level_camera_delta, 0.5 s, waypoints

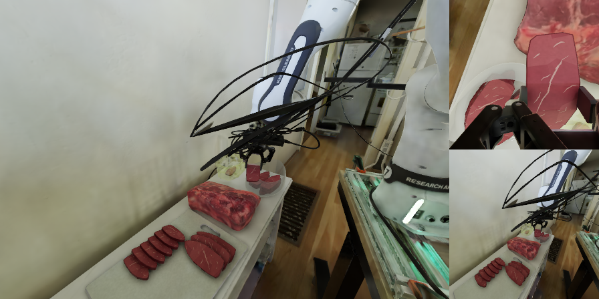R 123 366 648, -6 100 3, -99 -7 14, 56. Camera 523, 0 41 91, 100 -1 0

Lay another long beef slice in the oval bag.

R571538607501570509486
